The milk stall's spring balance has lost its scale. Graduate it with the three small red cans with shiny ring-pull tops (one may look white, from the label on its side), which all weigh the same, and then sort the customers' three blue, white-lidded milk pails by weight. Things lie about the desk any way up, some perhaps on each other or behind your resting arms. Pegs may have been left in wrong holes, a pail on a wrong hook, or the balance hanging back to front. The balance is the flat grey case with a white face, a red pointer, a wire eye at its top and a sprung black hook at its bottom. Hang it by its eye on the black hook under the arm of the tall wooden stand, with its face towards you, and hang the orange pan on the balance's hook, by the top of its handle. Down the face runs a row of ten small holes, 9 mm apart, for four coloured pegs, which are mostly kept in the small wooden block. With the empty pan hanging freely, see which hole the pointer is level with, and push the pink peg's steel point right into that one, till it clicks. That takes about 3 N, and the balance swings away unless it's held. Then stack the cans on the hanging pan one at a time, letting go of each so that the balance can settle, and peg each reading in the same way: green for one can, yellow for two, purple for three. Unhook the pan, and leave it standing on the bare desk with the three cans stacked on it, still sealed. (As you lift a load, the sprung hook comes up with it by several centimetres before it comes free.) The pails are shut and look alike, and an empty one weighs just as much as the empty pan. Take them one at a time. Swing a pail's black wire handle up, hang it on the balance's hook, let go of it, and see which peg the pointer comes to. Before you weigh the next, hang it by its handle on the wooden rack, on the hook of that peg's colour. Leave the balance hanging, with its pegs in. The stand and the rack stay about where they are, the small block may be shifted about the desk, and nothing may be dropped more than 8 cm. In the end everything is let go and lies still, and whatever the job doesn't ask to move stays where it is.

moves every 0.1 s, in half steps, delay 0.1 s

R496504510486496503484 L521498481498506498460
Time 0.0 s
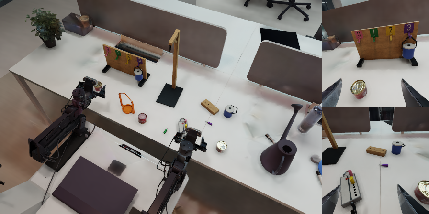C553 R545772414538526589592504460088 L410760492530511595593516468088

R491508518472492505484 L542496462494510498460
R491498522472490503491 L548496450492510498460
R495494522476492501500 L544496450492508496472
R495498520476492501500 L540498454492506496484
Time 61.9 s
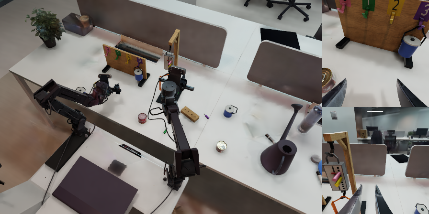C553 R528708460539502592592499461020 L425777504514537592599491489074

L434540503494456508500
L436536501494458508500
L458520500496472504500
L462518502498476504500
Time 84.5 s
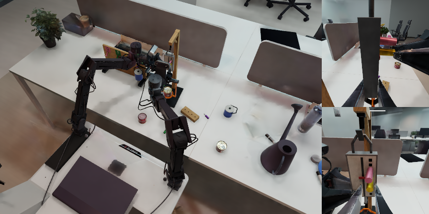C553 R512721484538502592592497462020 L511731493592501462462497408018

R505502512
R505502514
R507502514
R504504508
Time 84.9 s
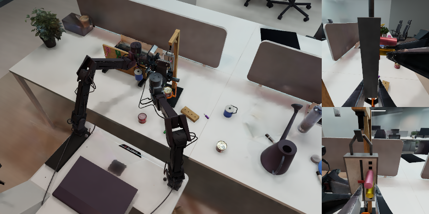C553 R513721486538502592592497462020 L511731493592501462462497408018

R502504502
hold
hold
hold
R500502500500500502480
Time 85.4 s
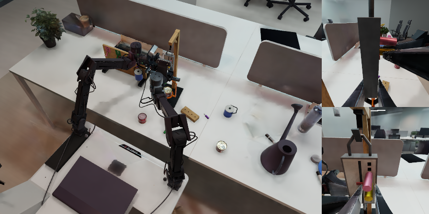C553 R514721487538502592592497462020 L511731493592501462462497408018

R500502500500500502480
R500502500500500500490
R500500500500500500490
R500500500500500500490
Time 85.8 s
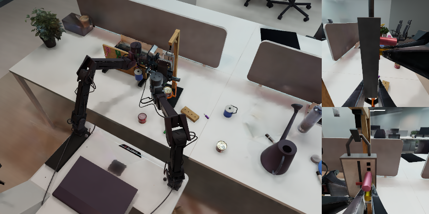C553 R514721487538502592592498462010 L511731493592501462462497408018

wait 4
R498500498 L500500506500498502490
R496500496 L501502512498494502490
R494500494 L501504516498492502490
R492498490 L501504520498490502490
R491500488 L503506522498488502490
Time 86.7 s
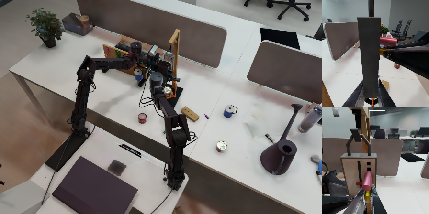C553 R514721486539502592592498461010 L511731493592502461461496408018

R489500485 L503506526498486502490
R489500485 L505506528498486502490
R489500485 L505506532498484502490
R490500490 L505504528500484502490
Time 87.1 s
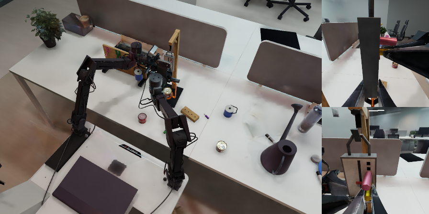C553 R513721485539502592592498461010 L511731492591502459459496409018

R492500494 L503502520500488500490
R498500496 L502502508
L502500502500498500490
R500498498 L500500496500502500490
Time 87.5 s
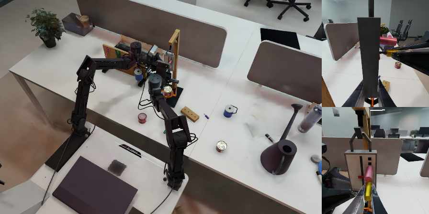C553 R512722484539502592592498461010 L511731494593501462462497407018

L500500496
hold
hold
hold
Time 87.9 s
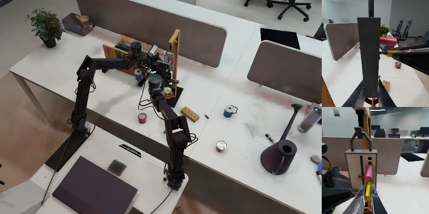C553 R512722484538502592592498462010 L511731494593502462462497407018

hold
hold
hold
hold
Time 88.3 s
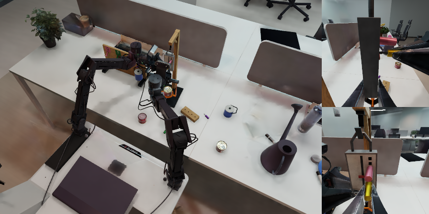C553 R512721484538502592592498462010 L511731494593502462462497407018

hold
hold
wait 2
R498500494
R495500486
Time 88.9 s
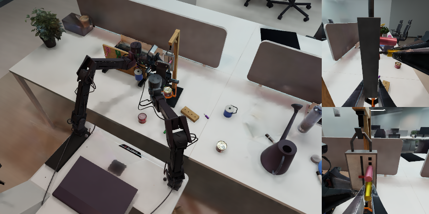C553 R512722483538502592592498462010 L511731493592502462462497408018

R491498478
R489498476
R495500480
R497500484
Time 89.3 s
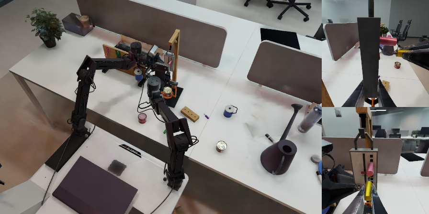C553 R510721480537502593593499463010 L511731493592502462462497408018

R495502486
R495500486
R495500486
R495500484
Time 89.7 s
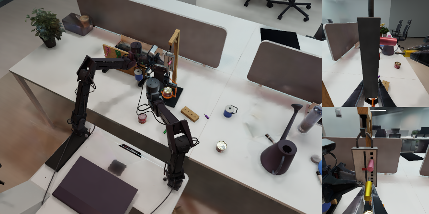C553 R509721477537502593593499463010 L511731493592502462462497408018

R497502488
R498502494
hold
hold
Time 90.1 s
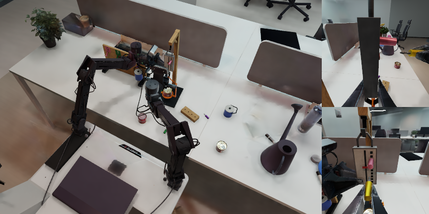C553 R509721475537502593593499463010 L511731493592502462462497408018

hold
hold
R512518497486502505490
R524538493474502511490
R532552491463502516490
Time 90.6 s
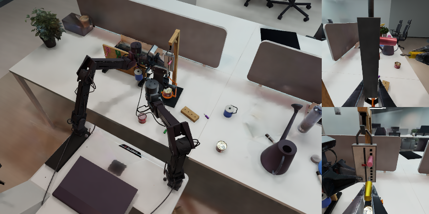C553 R510723474538506592592498462010 L511731493592502462462497408018

R532560493461502520490
R530562491459502520490
R530564489459502520490
R530564489459502520490
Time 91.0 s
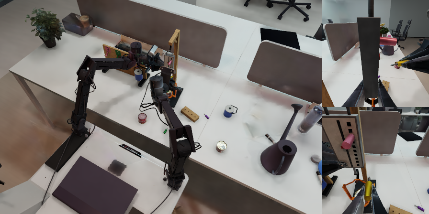C553 R516732473538532587592499460010 L511731493592502462462497408018

R530568489457502522490
R529568487457502522490
R529566487457502520490
R529564485457502520490
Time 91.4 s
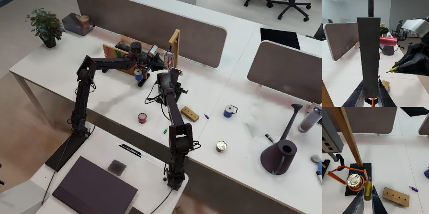C553 R523743471534557575591501459010 L511731493592502462462497408018

R531564483457504520490
R531564483459504520490
R529562483459502520490
R529562481457502520490
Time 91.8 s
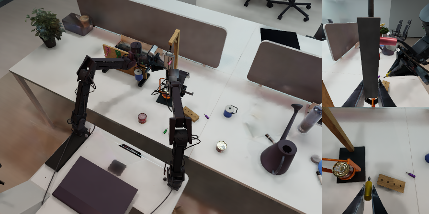C553 R530755469526580555590502456010 L511731493592502462462497408018

R529560481457502520490
R529560479457502520490
R527560477457502520490
R527558477455500520490
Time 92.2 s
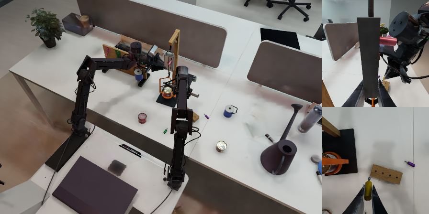C553 R537765468516593533588502453010 L511731493592502462462497408018

R527558475455500520490
R523560473459500520490
R519556473463500518490
R513546479469500515490
